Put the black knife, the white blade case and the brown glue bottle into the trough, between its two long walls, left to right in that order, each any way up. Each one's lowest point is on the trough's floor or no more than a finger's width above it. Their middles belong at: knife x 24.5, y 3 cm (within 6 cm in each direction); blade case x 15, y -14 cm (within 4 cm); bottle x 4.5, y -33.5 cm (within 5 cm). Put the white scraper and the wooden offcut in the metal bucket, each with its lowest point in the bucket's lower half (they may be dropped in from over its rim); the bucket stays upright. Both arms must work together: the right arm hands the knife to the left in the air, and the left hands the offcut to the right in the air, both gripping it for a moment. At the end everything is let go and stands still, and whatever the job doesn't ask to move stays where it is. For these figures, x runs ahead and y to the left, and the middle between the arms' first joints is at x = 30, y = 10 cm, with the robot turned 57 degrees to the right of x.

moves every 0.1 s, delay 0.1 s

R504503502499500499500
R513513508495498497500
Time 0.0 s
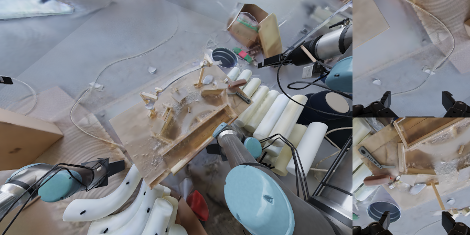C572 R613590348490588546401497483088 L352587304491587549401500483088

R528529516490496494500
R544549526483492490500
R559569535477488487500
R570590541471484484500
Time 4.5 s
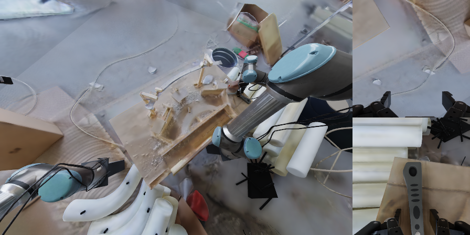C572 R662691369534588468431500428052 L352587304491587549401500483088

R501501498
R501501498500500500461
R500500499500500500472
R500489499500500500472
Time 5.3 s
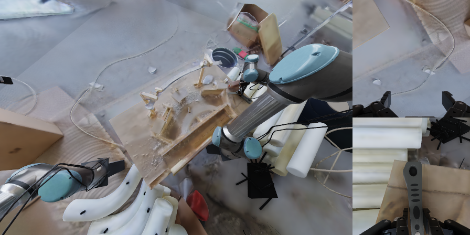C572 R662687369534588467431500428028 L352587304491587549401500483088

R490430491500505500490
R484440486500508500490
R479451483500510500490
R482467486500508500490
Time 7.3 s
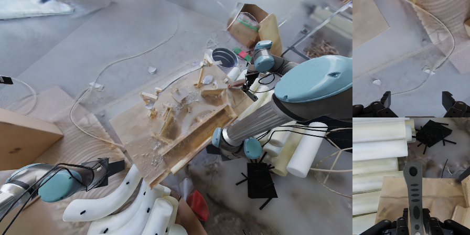C572 R652664363530589465422501437028 L352587304491587549401500483088

R430479478509518502490
R420477471510521503490
R411474464510524504490
R404473456509526504490
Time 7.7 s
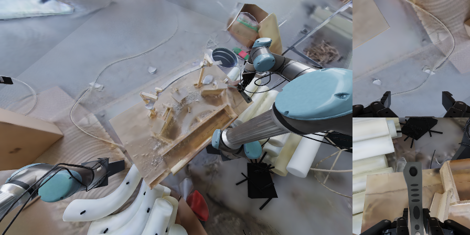C572 R637659358523592469414504449028 L352587304491587549401500483088

R399472448508529505490
R395472440507531505490
R394472432506533506490
R395472424504534506490
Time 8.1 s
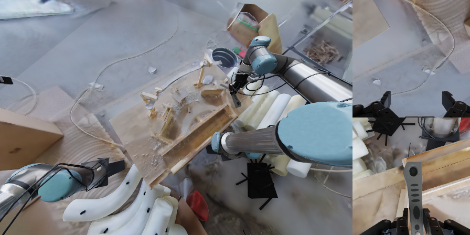C572 R613652347513595472405504470028 L352587304491587549401500483088

R421479439502526505490
R424480434500526505490
R426481429499527505490
R423481420497530505490
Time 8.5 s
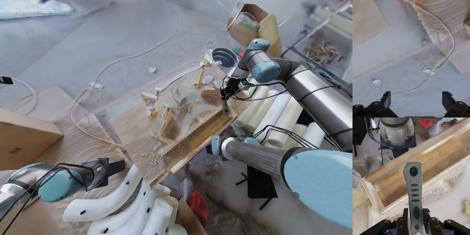C572 R591646330501596473400500495028 L352587304491587549401500483088

R422481411495532505490
R426482407493532505490
R432483405492532505490
R439485406490530504490
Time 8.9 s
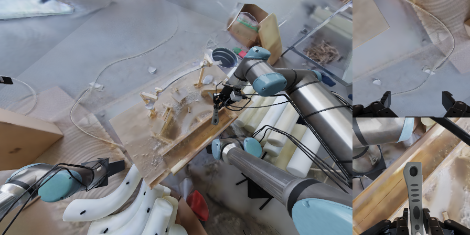C572 R572642310490595471402496520028 L352587304491587549401500483088

R447487410490529503490
R454489416489526503490
R462491423489523502490
R469493432490520501490
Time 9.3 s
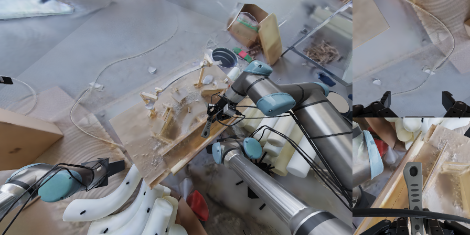C572 R559638289479592467410495544028 L352587304491587549401500483088

R476494442491517501490
R482496454492514500490
R488497467494510500490
R492498479496506500490
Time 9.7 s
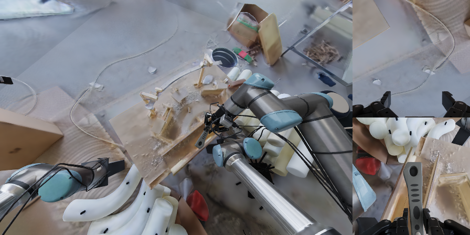C572 R552637274473589464418498557028 L352587304491587549401500483088

R496499488497504500490
R498499493
R499500496
R499500498
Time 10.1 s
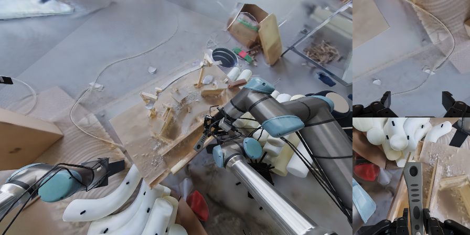C572 R551636270472588463420500560028 L352587304491587549401500483088

hold
hold
hold
hold
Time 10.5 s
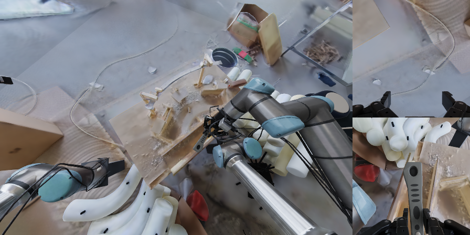C572 R551636270472588462421500561028 L352587304491587549401500483088

hold
L504500503
L515500511499503499500
L534501523497506498500
L558501536495510497500
L586503547493513496500
L615505554491517496500
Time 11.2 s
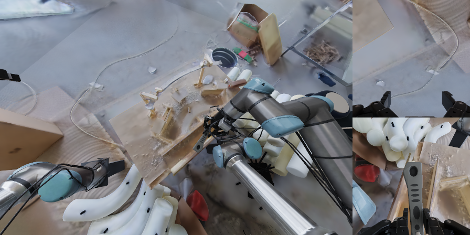C572 R550636270472588462421500561028 L359587308495588547401501487088

L597505542493514497500
L620508541492516497500
L644512535490518497500
L620511525492515498500
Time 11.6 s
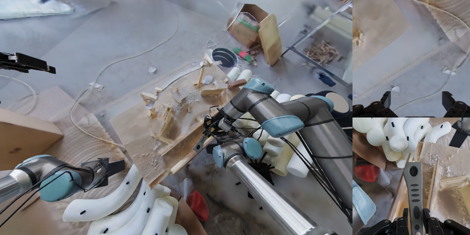C572 R550636270472588462421500561028 L384589320503591541400503500088

L648516517490518499500
L612513509493513499500
L643519498491516500500
L610515495493512500500
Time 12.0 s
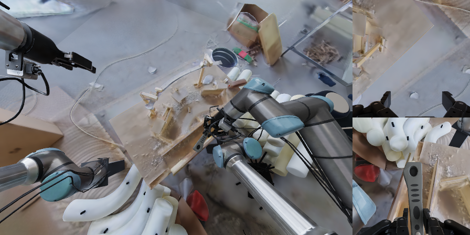C572 R551636270472588462421500561028 L416592326509594534401505513088

L644523480491516501500
L611518481493513501500
L643527461491516503500
L610521466493512502500
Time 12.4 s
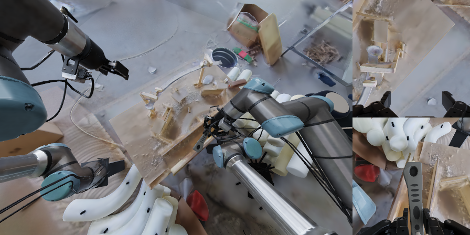C572 R551636270472588462421500561028 L447596323513596526403506525088

L638530444492515504500
L606524453494512503500
L629532429493515504500
L598525442495512504500
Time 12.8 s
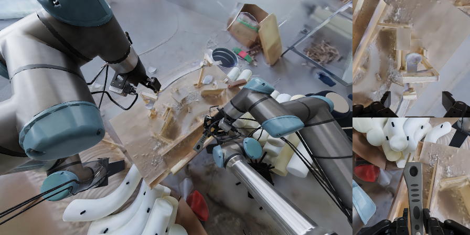C572 R551636270472588462421500561028 L477603313513597518407506535088

L617534418494514505500
L588526435496511504500
L601534412495513505500
L575526431496510504500
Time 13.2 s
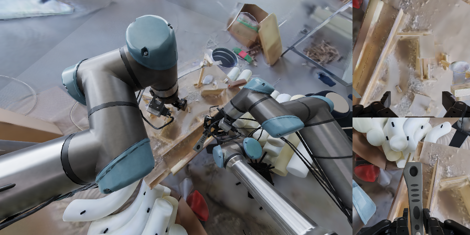C572 R551636270472588462421500561028 L503610297511599513411504545088

L584533411496511505500
L584537399496512506500
L567530416497509505500
L562531413498510505500
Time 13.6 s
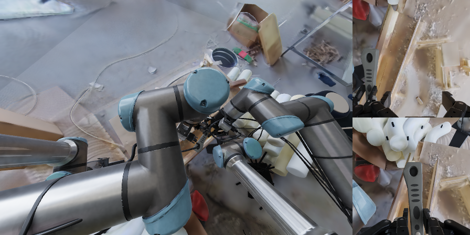C572 R551636270472588462421500561028 L523617277508599508415502553088

L551527421498508504500
L540523435499507503500
L527516454499505502500
L516510471499503501500
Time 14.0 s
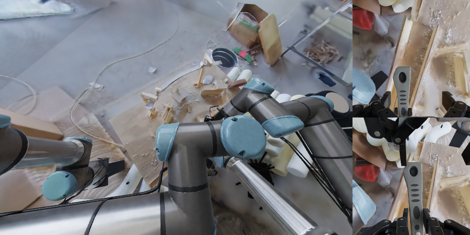C572 R551636270472588462421500561028 L536624258505600506419500559088

L509505484
L505502492
L503501496
L502501498
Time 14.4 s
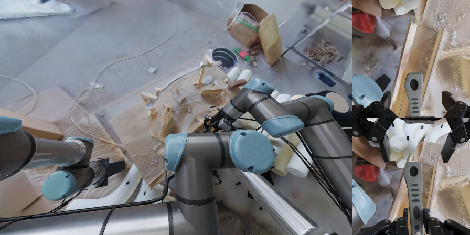C572 R551636270472588462421500561028 L539626253504600505420500560088

hold
hold
hold
hold
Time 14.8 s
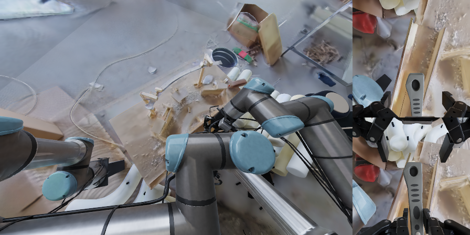C572 R551636270472588462421500561028 L539626252505600505420500560088

hold
L500504501500500501478
L500509501500500501478
L500511501500500500478
L500514501
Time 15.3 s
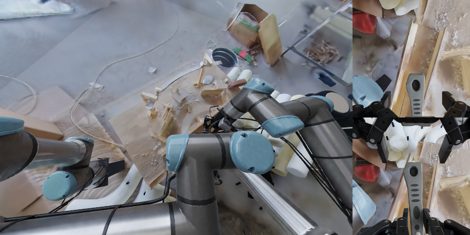C572 R551636270472588462421500561028 L539626252504600505420500560081

L499515501500501500492
L499515501
L499514501
L499513501
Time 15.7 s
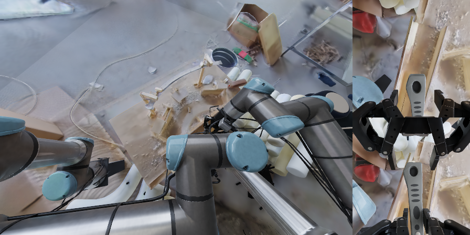C572 R551636270472588462421500561028 L540629252505600505421501561066

L499512501
L499511501
L499510501
L499510501
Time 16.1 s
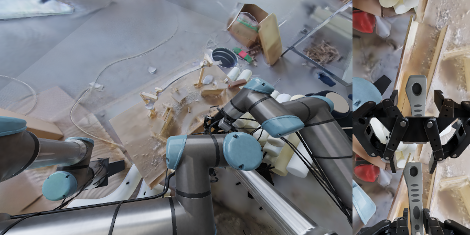C572 R551636270472588462421500561028 L540632253505600505421501561065

L499509501
L499508501
L499507501
L499506501
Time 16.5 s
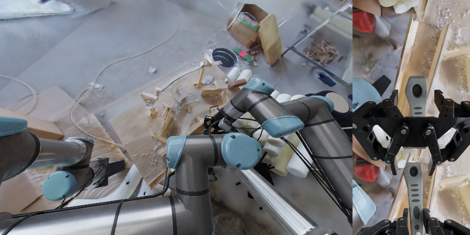C572 R551636270472588462421500561028 L540634253505600505421501561065

L499506501
L499506501
L499506501
L499506501
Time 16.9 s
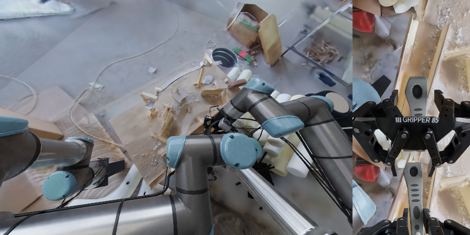C572 R551636270472588462421500561028 L540635253505600505421501561065

L499505501
L499505501
L499505501
L499506501
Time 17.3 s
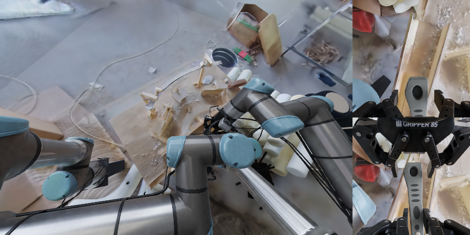C572 R551636270472588462421500561028 L540636253505600505421501561065

L499506501
L499505501
L499504500500500501460
L499503500500500501460
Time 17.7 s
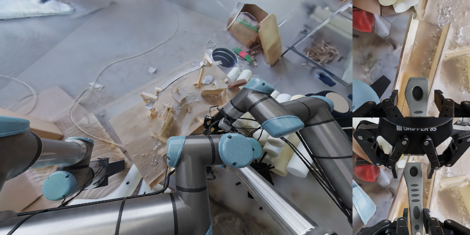C572 R551636270472588462421500561028 L540637253505600505421501561065

L499502500500500501460
hold
L499500500500500500460
L499500500500500500460
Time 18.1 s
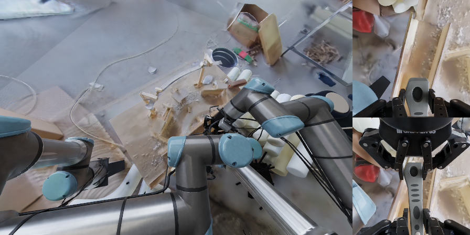C572 R551636270472588462421500561028 L540638253504600505421500561043

L499500500500500500460
L499500500500500500460
hold
hold
R501500500500499500524
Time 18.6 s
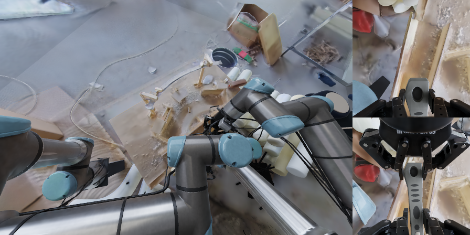C572 R550636270472588462421500561028 L540638253504600505421500561043

R501500500500500500524
R501500500500500500524
R501500500500500500524
R502488502500500500517
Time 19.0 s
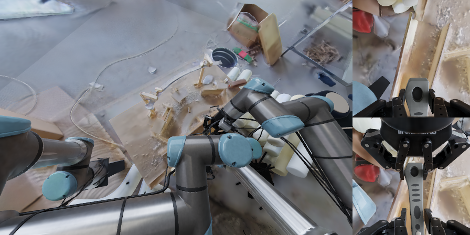C572 R551636270472588462421500561041 L539638253504600505421500561043

R503477505
R510461512501502499536
R515450519502504497536
R524448529504508494536
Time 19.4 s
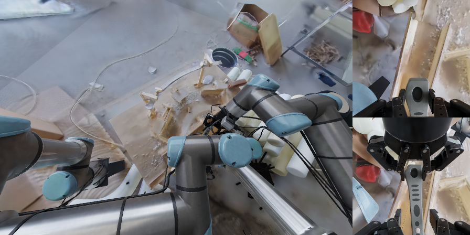C572 R552631271472588463421500561052 L539638253504600505421500561043

R531450537506512492536
R531458536506513492523
R529466534505512492508
R521477524504509494500
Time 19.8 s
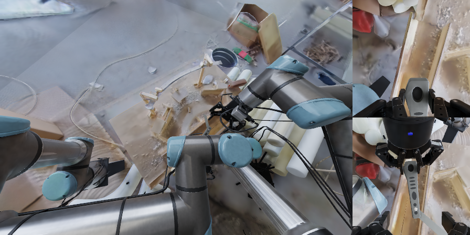C572 R558620279474591469426502567088 L540638253504600505421500561043

R514486515502506496500
R507493508501503498500
R504496504
R502498502
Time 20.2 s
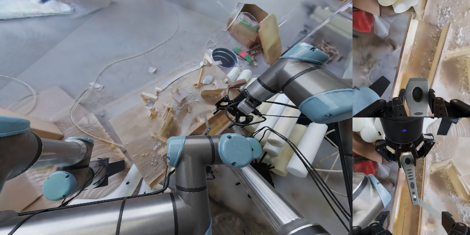C572 R562615283476593472430503572087 L540638253504600505421500561043

hold
hold
hold
hold
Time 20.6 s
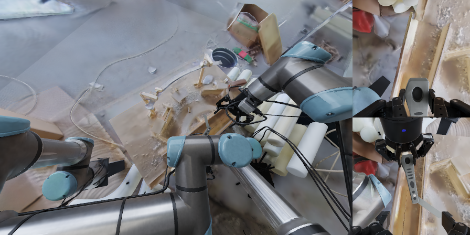C572 R562615284476593472431503572087 L540638253504600505421500561043

hold
L497504497500502500490
L487516487500506501490
L472533472499514502490
L454549458498521503490
L435564447497528503490
L421573443497531504490
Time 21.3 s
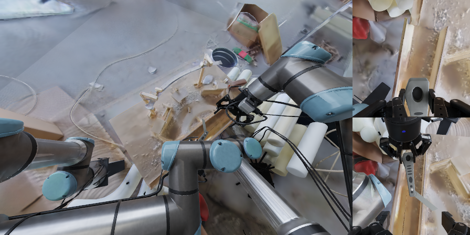C572 R562615284476593472430503572087 L534645247503600504427499568043

L413574446496532504490
L416567453497529503490
L431553465497523502490
L453535477498516501490
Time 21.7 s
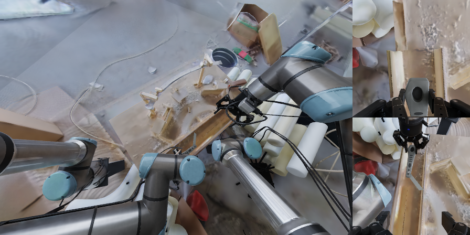C572 R562615284476593472430503572087 L514662234500600501447499585043

L472520487499510501490
L486510493499505500490
L493504497
L497502498
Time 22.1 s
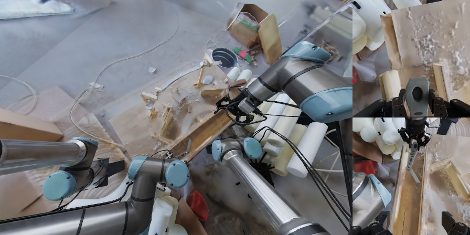C572 R562615284476593472430503572087 L505669230499600500456500590043

hold
hold
hold
hold
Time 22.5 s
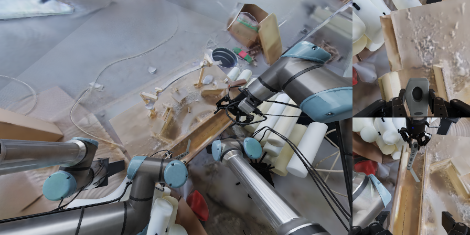C572 R562615284476593472430503572087 L505669230499600499456500590043

hold
L501505501
L501510501
L500516501
L500521501
L500523501
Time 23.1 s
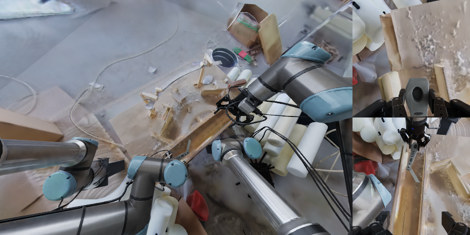C572 R562615284476593472430503572087 L505671230500600499456501590043

L500523501
L499524501
L499524501
L499524501
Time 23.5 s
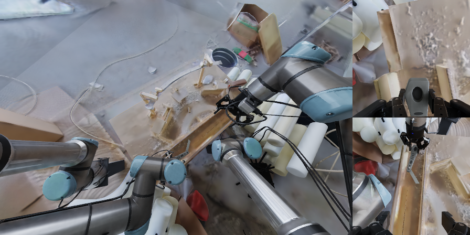C572 R562615284476593472430503572087 L505676230500600499456501590043

L499524501
L499524500
L499524500
L499524500
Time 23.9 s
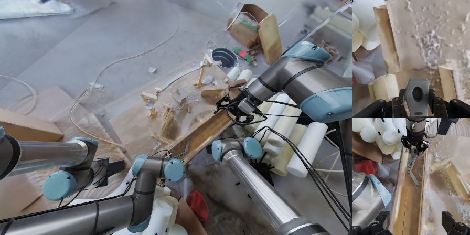C572 R562615284476593472430503572087 L505681230500600499456501590043

L500524501
L500521501
L500518501
L499514501
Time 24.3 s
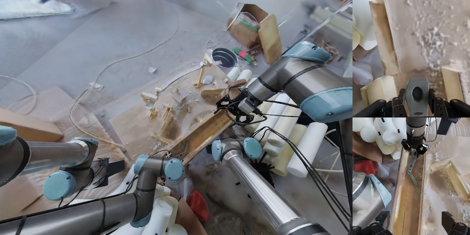C572 R562615284476593472430503572087 L505687230500600499456501590043

L499510501
L499507500
L499504500
L499503500501500501514
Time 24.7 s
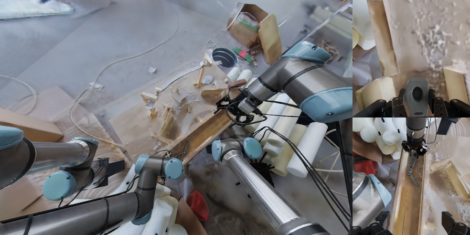C572 R562615284476593472430503572087 L505689230500600499456501590043

L499502501501500501508
L499502501501500501508
L499501501500500501508
L500488501500500500505
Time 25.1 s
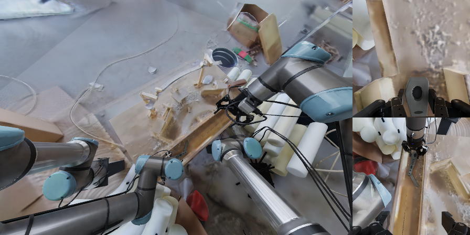C572 R562615284476593472430503572087 L505690230499600500456500590048

L501476500
L496458502500498499500
L490443504500496499500
L475440510501490499537
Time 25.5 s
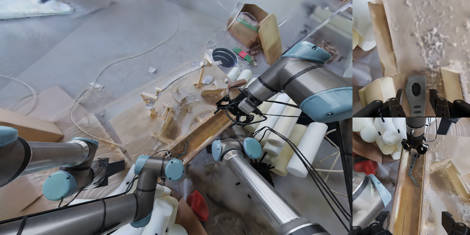C572 R562615284476593472430503572087 L504685230499600500456500590050

L462442516502485498538
L459452517503483498538
L459462517503484498537
L470475513502488499524
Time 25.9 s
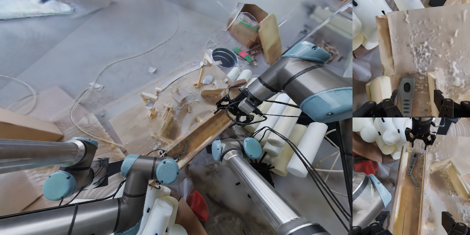C572 R562615284476593472430503572087 L497671233500600501447499585072

L480484509501492499508
L489491505501496499500
L494495503
L497498501
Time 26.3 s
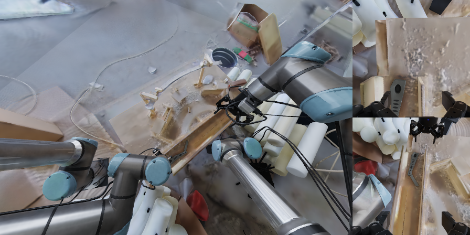C572 R562615284476593472430503572087 L492667235500600503441498580088

L498499501
hold
hold
hold
